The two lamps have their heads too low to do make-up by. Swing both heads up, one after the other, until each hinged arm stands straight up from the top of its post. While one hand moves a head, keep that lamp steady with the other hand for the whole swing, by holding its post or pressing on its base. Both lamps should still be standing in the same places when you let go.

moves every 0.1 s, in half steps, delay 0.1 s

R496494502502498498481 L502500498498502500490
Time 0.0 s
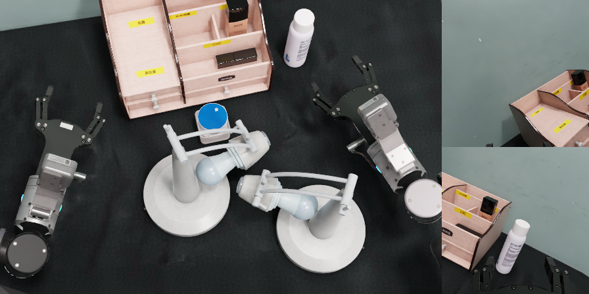C569 R545717371456509589583466544072e605694239 L440711357519503598591537481072e417693215

R492490501503496494481 L507502495498504498490
R480474502507492489488 L513502489496512498493
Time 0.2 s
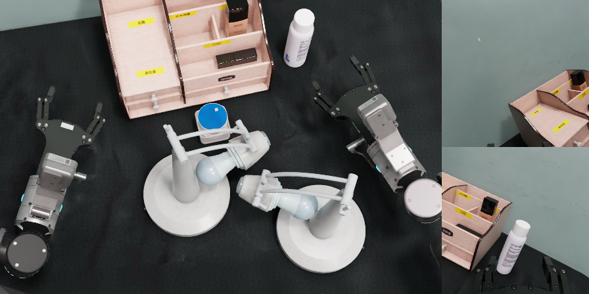C569 R544716371455509589582465545055e605694239 L441711357521503598591537480064e416693215

R470460503510488483500 L520502484494516497500
R455440506512484477500 L526498478492520495500
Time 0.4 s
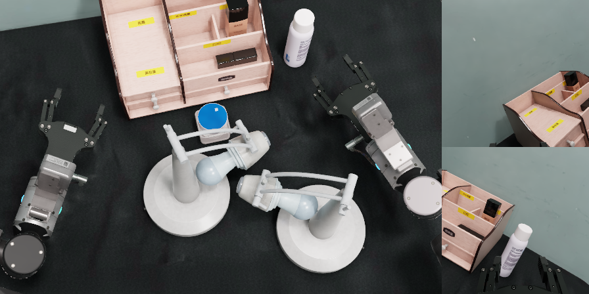C569 R541713371452509587578459547054e606693241 L443712355526505596590535473063e415692214

R449428507515484473500 L533500473491526493500
R441412504515484469500 L535500469491528493500
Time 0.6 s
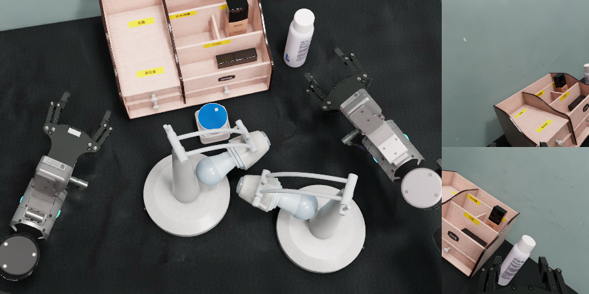C569 R536706372448510585571449549054e607691244 L447712353536508593588531464063e413690213

R436406502513484467500 L535498467491528493500
R434402494511488469500 L537498465491528493500
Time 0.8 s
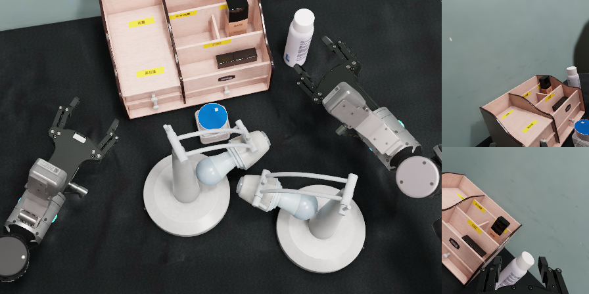C569 R530698372445514582561439551054e608688248 L451712349545510589585527454063e412689213

R437408486509494471500 L535498465490528495500
R437424468506498476500 L533496467490526495500
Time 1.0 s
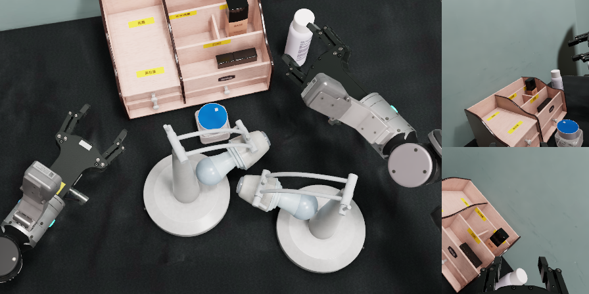C569 R524690371446518582553432550054e608686252 L455712345555512583580522444063e410687213

R440438454506500482500 L529496469492522495500
R438456430505504486500 L531498465492522495500
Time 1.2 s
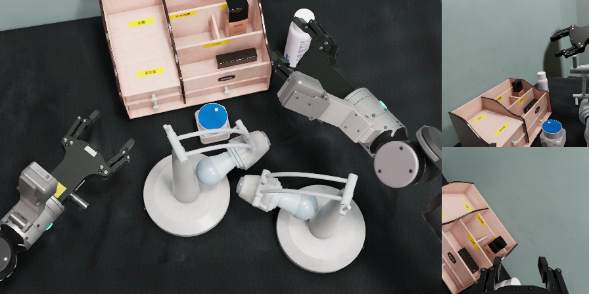C569 R519684367448521583548427549054e608685254 L458712342562513578575519437063e409686213

R438464412505508490500 L536498461491524493500
R439478400500510496500 L534494463491524493500
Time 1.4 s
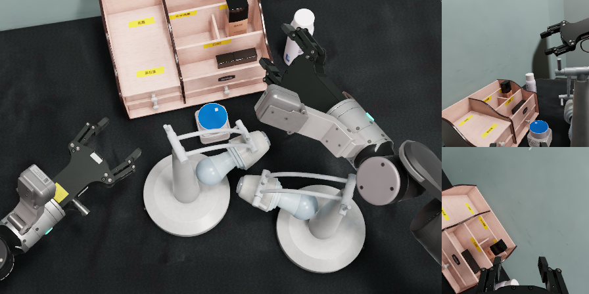C569 R514680359452521585547424545054e606686254 L462712338568514572570515430063e408685213

R449490397498512500500 L532496463492522495500
R461502406498510502500 L527496466494520495500
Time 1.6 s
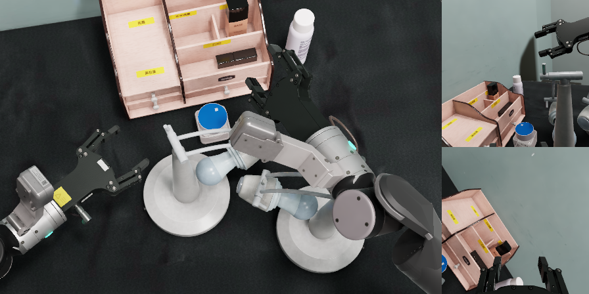C569 R510679349458522588549424543054e604689252 L465711334574514565564511424063e407685213

R472512417496508504500 L527498470492518495500
R488536431494510503500 L523498474494516495500
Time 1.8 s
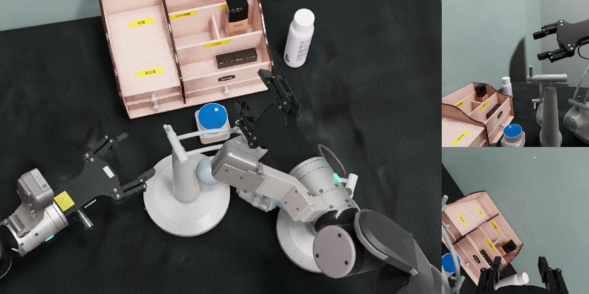C569 R507680341461523589551425542054e601692249 L469711331579514560559508420063e407684214

R496552435494508503500 L523498474494514495500
R498570440490506501500 L524498476494512495500
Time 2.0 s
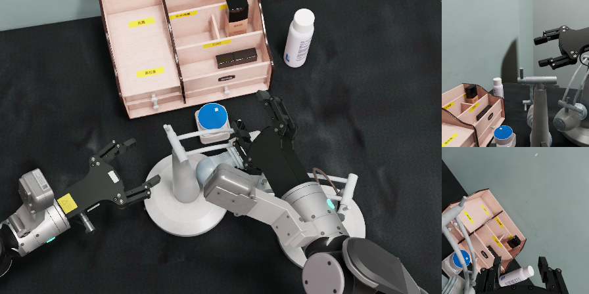C569 R507685335464524590553426541054e600695245 L471711328582514555555505417063e407684214

R495572443488506501500 L526496478496512498500
R490562461490504503500 L524496480496512498500
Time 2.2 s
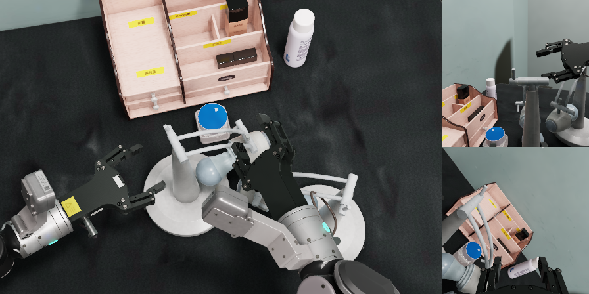C569 R507692330466527590554427542054e599697240 L473711326585514552552503414063e407684214

R484554476490504503500 L524496484496510496500
R489538491492504501500e476518474 L517496490498508498500
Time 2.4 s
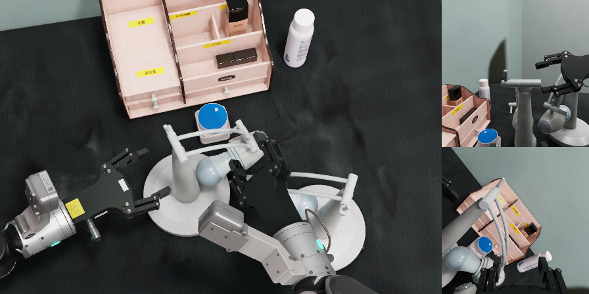C569 R506697327467529590556429544054e598699236 L475710324586513548549501413063e407684215

R490524495e482512480 L515498493498506498500
R496512500 L508498497
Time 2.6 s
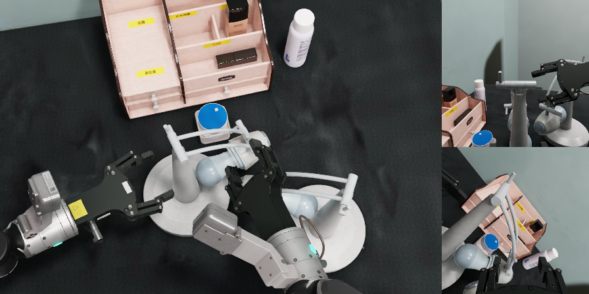C569 R505699326467531589556430545054e596700234 L477710323587513547547501412063e407684215

R500506500 L504500498
hold
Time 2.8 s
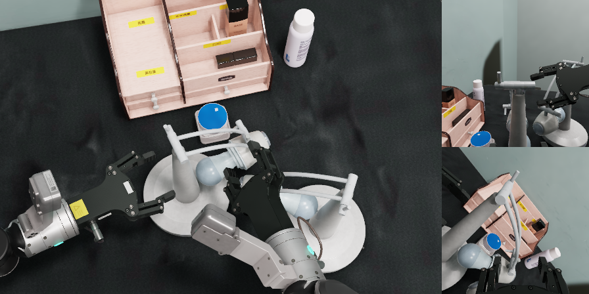C569 R505700326467531589556430545054e595700234 L477710323588513546547501412063e407684215

hold
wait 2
R493504511504504502470 L516504505500500500486
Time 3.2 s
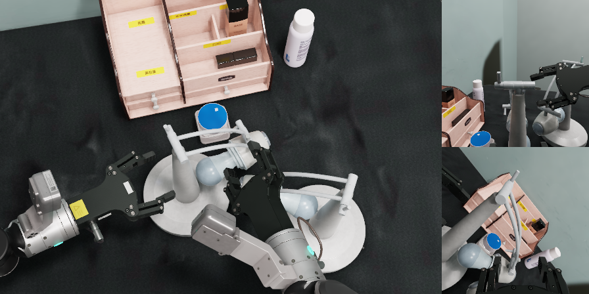C569 R505700326467531589556430545054e595701234 L477710323588513546547500411063e407684215

R486510523508508505470 L527508513500502500486
R489512515504504502481 L519506510500502500491
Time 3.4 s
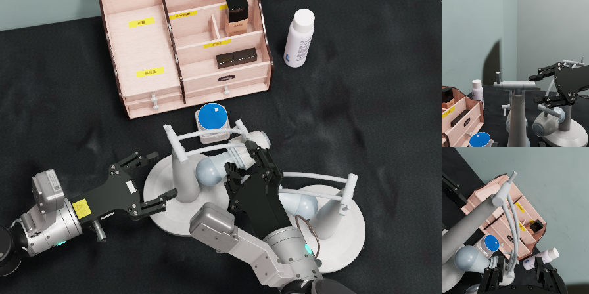C569 R504700329470527591559430541028e593701233 L479711324588513546546500411051e408685216

R491512511500502500500 L515504509
R491508515502502500500 L517506510
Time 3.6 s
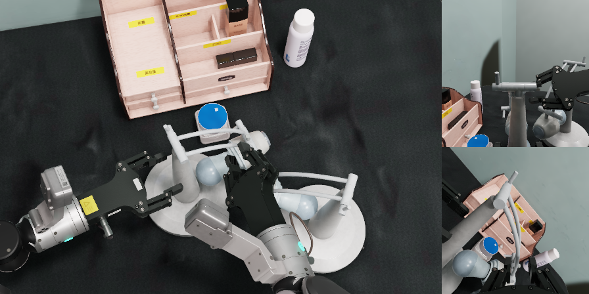C569 R503702330470528591559430540025e591702233 L481711325588513545546500411050e409686218

R488506517504502502500 L521506512
R491506513 L515504509
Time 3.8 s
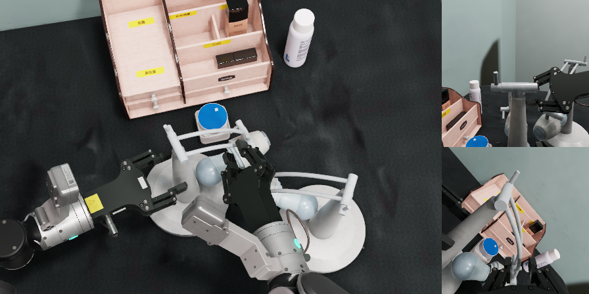C569 R502702331471526592560430539025e590702233 L483712326588513545546500411050e410687219

R493504511502502500500 L513504509
R495500510e480506494 L509504507
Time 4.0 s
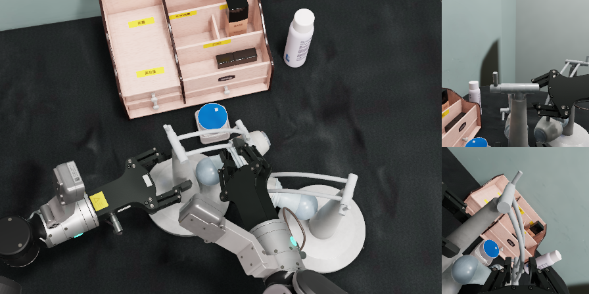C569 R501703333471526592560430538025e588703233 L484712327588513545546500411050e411687220

R495500512e486504497 L509500507
R499504512496498500500 L507500507
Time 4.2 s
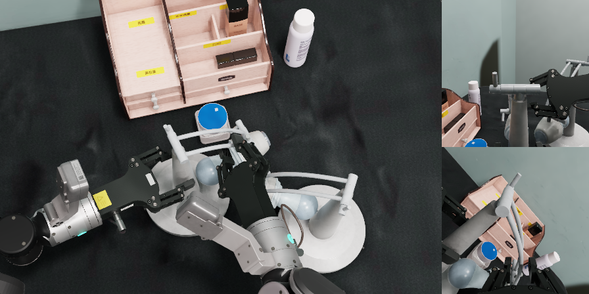C569 R501703333471525593560430538025e587703233 L485712327588513545546500411050e412687220

R501502512 L508500505
R505498509 L504500502
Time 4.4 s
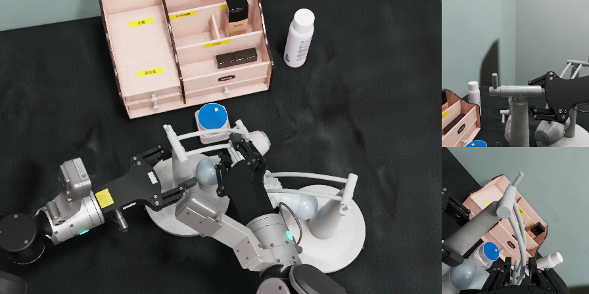C569 R500703335470526592560430539025e587703234 L486712328588513545546500411050e412688220

R504502504
hold
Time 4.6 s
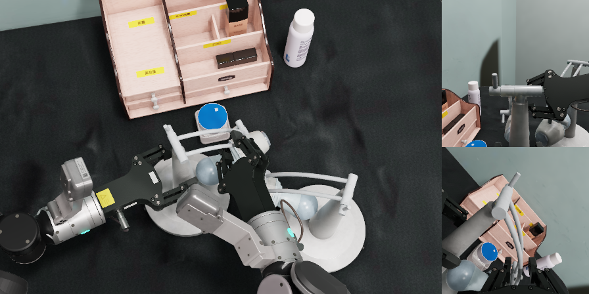C569 R501703335471526592560430539025e587703234 L486712328588513545546500411050e412688221

hold
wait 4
R500500500500500500482 L500500500500500500469
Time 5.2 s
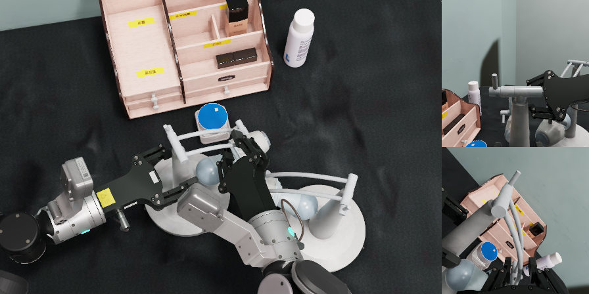C569 R501703335471526592560430539025e587703234 L486712328588513545546500411050e412688221

R500498500500500500482 L500500500500500500469
R500498500500500500489 L500500500500500500480
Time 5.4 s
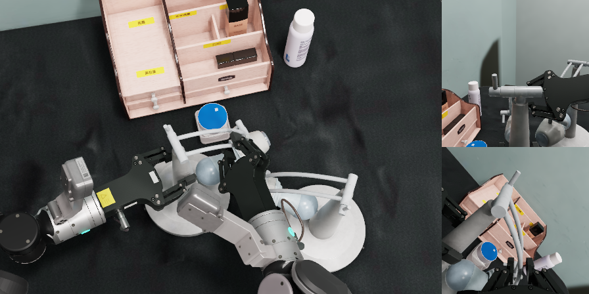C569 R501703335470527592560430539007e587703234 L486712328588513545546500411030e412688221

L500500502500500500490
R502496500504504498500 L500500500500500500490
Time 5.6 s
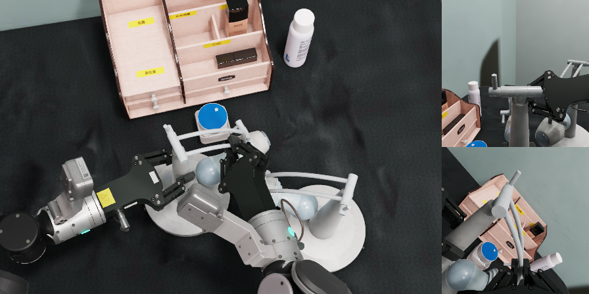C569 R501703335470527592560430539007e587703234 L486712328588513545546500411030e412688221

R504494502506506499500 L500500500500500500490
R508486505517512494500
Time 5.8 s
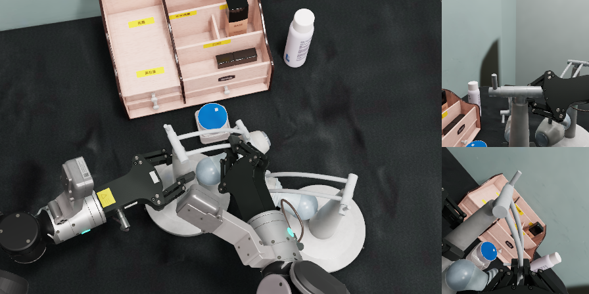C569 R501703335472525593560429538007e586703234 L486712328588513545546500411030e412688221

R512478505525516488500
R512472505528520485500
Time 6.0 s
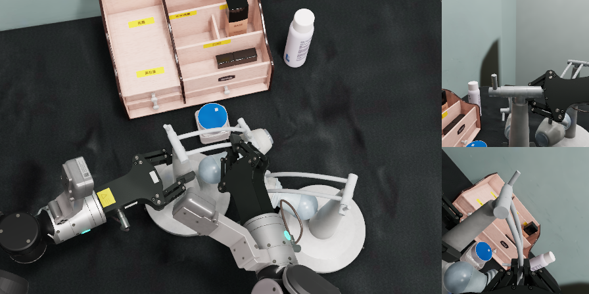C569 R502701336478519596558424528007e584704234 L486712328588513545546500411030e412688221

R514468505528522481500e463508492
R512462505530522479500
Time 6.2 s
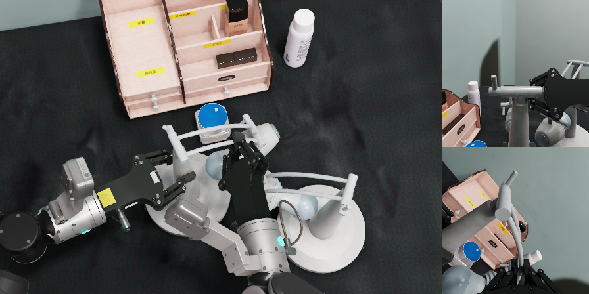C569 R503699336486511598554417516007e581705233 L486712328588513545546500411030e412688221

R510460505530520479500
R508458505530520477500
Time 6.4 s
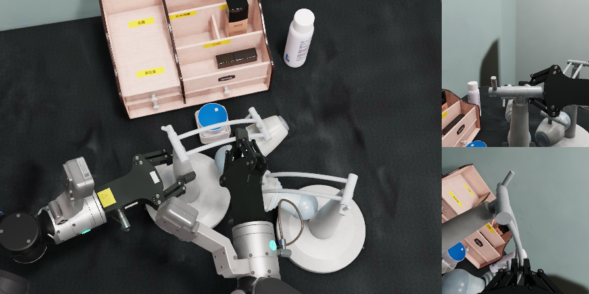C569 R504696336494502600548412505007e578705233 L486712328588513545546500411030e412688221

R506454505532520479500
R504450502530520479500
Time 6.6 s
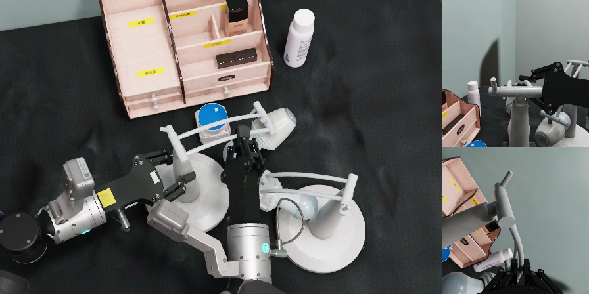C569 R505693337500492600541409492007e575705234 L486712328588513545546500411030e412688221

R502446500530518477500
R494440497529510473500e487496515
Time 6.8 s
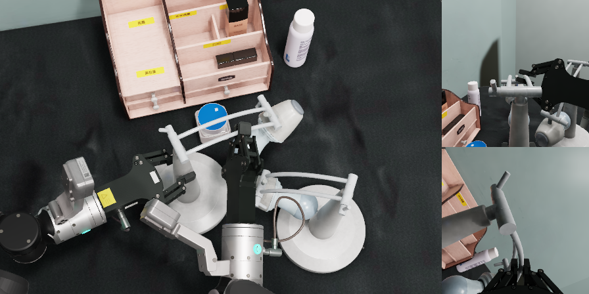C569 R506689337506483598532407482007e573705236 L486712328588513545546500411030e412688221

R488440495527502468500e506494523
R485446493523494468500
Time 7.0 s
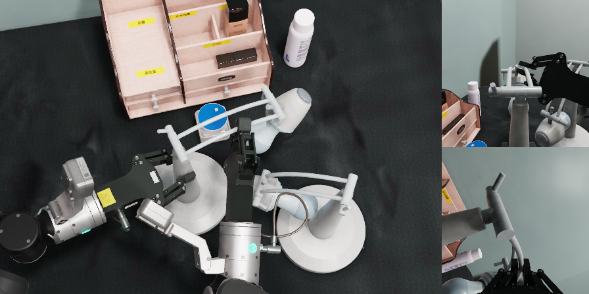C569 R505685337505475597520406474007e574704239 L486712328588513545546500411030e412688221

R481448492520488464500
R481450490520486464500
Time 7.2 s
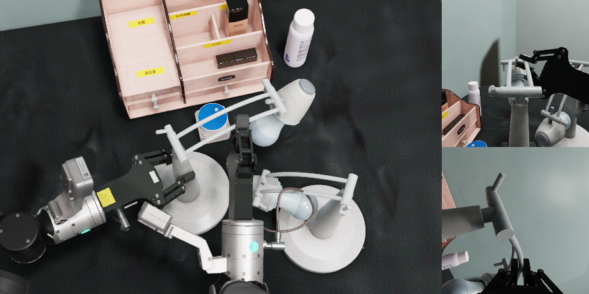C569 R504682337498470596508405471007e579702244 L486712328588513545546500411030e412688221

R479448488521484466500e553476533
R479454486521484466500e547480516
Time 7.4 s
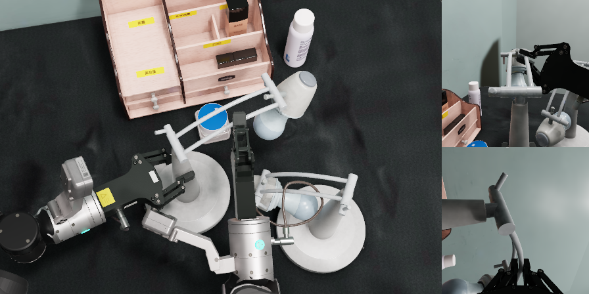C569 R503679336489465593497407465007e585699248 L486712328588513546546500411030e412688221

R481460486519486468500
R479462486519486466500 L502502500
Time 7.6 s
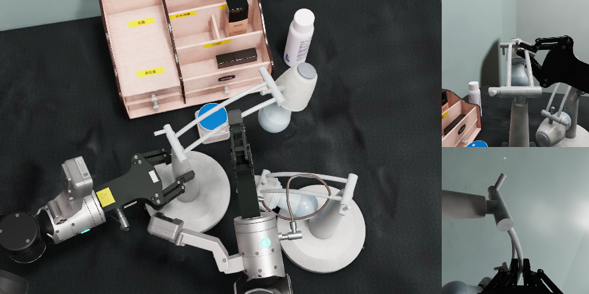C569 R502677336480463591487409460007e590696251 L486712328588513545546500411030e412688221

R475460484521486466500e539478512
R475462484521486466500e532488497
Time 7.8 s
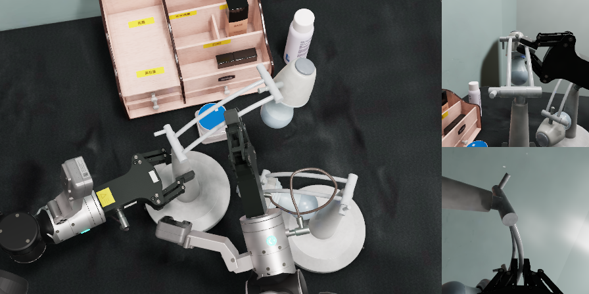C569 R499674335471460587477415453007e594694253 L486712328588513546546500411030e412688221

R477470484519490468500
R476472482521492466500
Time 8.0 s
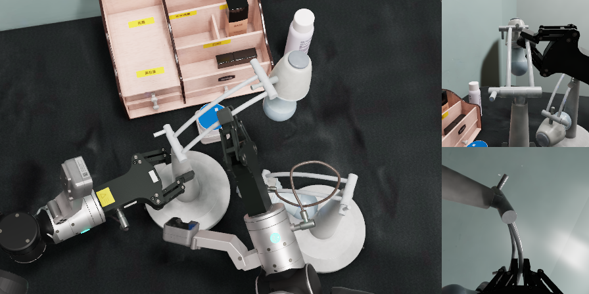C569 R498672334463460584468421448008e597692253 L486712328588513545546500411030e412688221

R470468481521492466500
R466470479521492466500e519482512 L504502500
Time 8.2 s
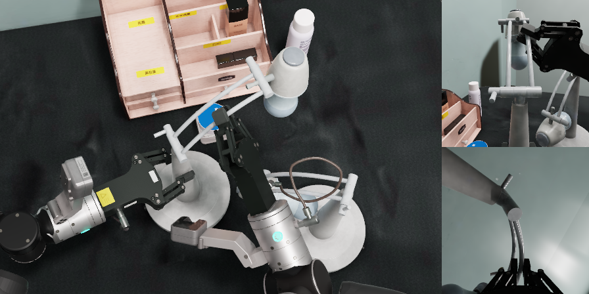C569 R496670333457460581459429442008e600689255 L486712328588513545546500411030e412688221

R464470477521492466500e513484511 L504502500
R462474474521494466500 L504502500
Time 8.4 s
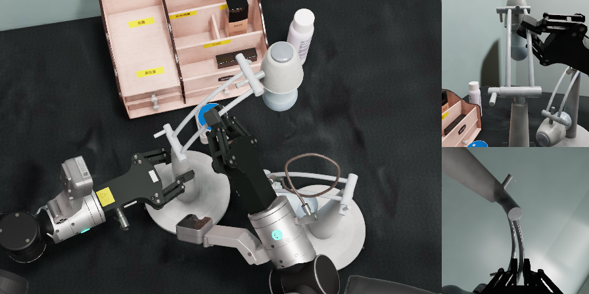C569 R493668332450460577451439437008e602687256 L486712328588513546546500411030e412688221

R460476474521494466500 L504502500
R458480472521494466500 L504502500
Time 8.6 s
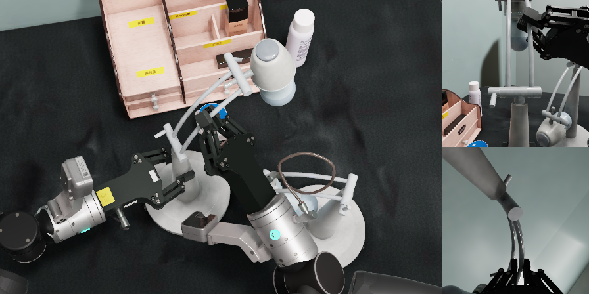C569 R490666331445462574444451433008e603685258 L486712328588513546546500411030e412688221

R458484472521494466500 L504502498
R456488472519492468500 L504502498
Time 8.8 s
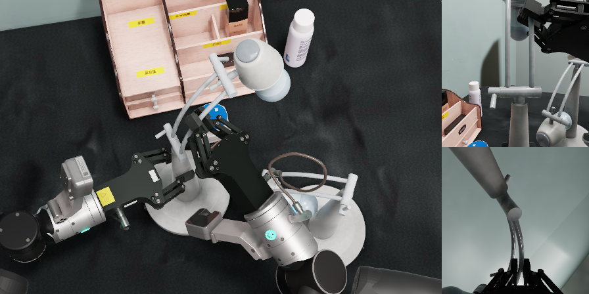C569 R487665329439464571439463430008e604683260 L486712328588513546546500411030e412688221

R460492472515492469500 L504502498
R470496477512494479500 L504502498
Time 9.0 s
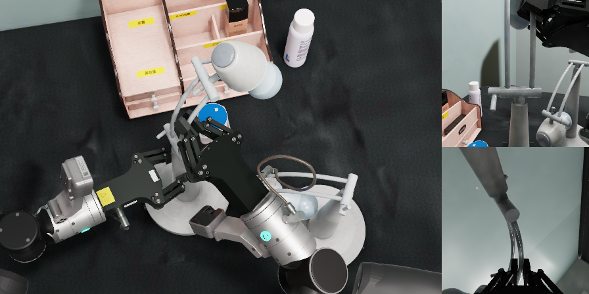C569 R483665328434468568437474427007e604681262 L486712328588513546546501411030e412688221

R474498479510494483500 L504502500
R474498479507494485500 L504502500
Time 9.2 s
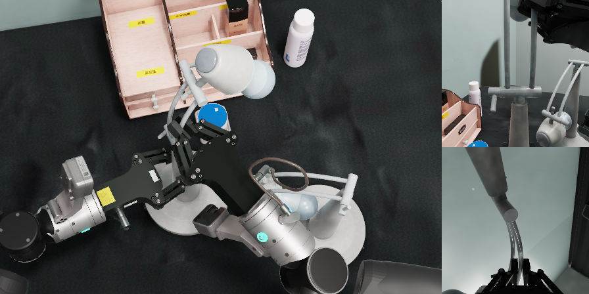C569 R482665327432470567436481426007e605680263 L486712328588513545546501411030e412688221

R476500482507496487500 L504502500
R478500482507496487500 L504502498
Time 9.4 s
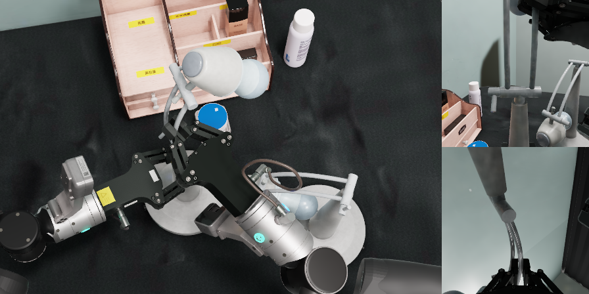C569 R480665326430472566435486425007e605679264 L486712328588513545546501411030e412688221

R478500482505494488500e498482518 L504502498
R480500482505494488500e498480520 L504502498
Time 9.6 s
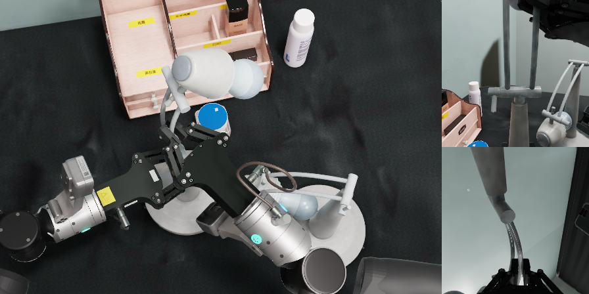C569 R479665325429474565435490425007e605677265 L486712328588513546546501411030e412688221

R480500482507494489500 L504502498
R483500484505496494500 L504502498
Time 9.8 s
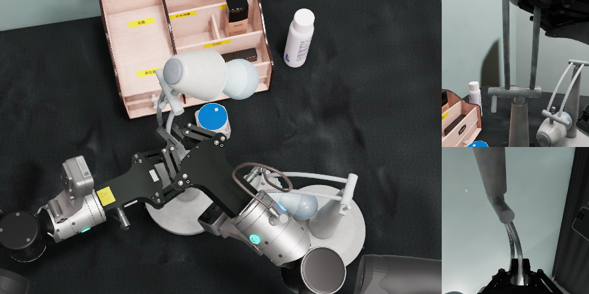C569 R478665325427475564435494424007e605676266 L486712328588513546546501411030e412688221

R489500487 L504502498
R489498487 L504502498
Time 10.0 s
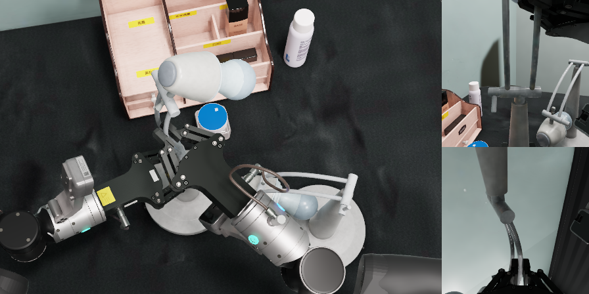C569 R478665325427475564435495424007e605676267 L486712328588513546546501411030e412688221

R489498487 L504502498
R489498487 L504502498
R489498487 L504502498
R489498487 L504502498
R489498487 L504502498
R491498487 L504502498
R491498487 L504502498
R491498487 L504502498
R491498487 L504502498
R491498487 L504502498
R496500484500496500540 L496502496498500500525
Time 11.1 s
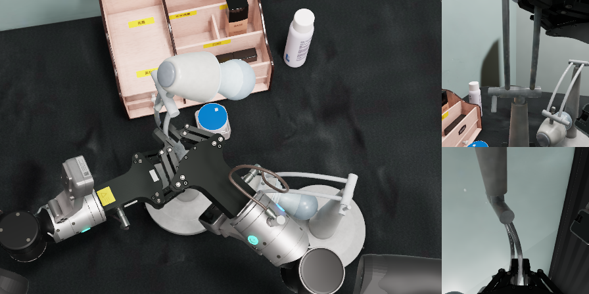C569 R478665325427475564435495424007e605676267 L486712328588513546546501411030e412688221

R502502478500496500540 L491500493498500500525
R523510472498498500540 L469496485500500500519
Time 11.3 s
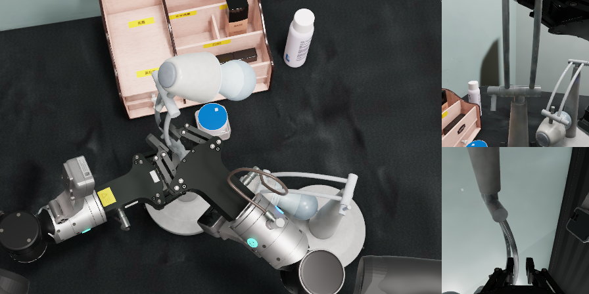C569 R477664322426475562437495423037e606675266 L486713327588513545545500411050e412687220

R539518470498500500524 L448490479
R541524468487500505512e538484479 L446492477504494502500
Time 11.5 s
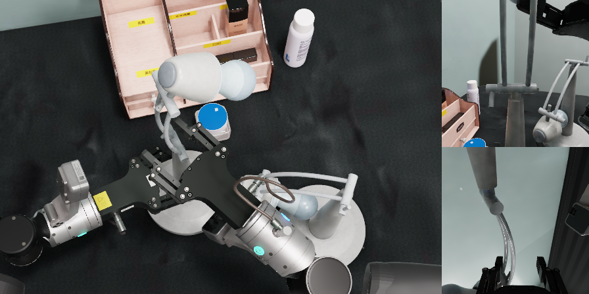C569 R481665319426475562437495423057e609674264 L482712325588513545545500411054e410686218

R537528471477500510500e532488479 L458494476506494503500
R528530477468498517500 L476498476508492503500
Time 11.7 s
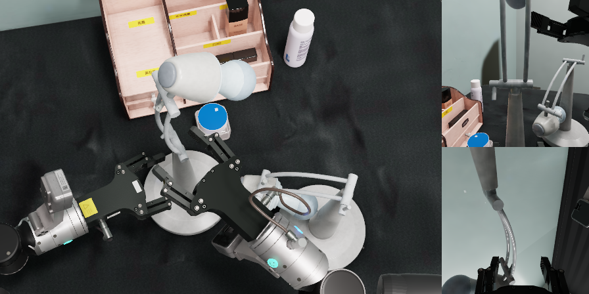C569 R484668316427477564437486423061e612674262 L478712323588513546547502412054e408685215

R524534484460498522500 L488498481512490505500
R521538488453498526500 L500502476511490507500
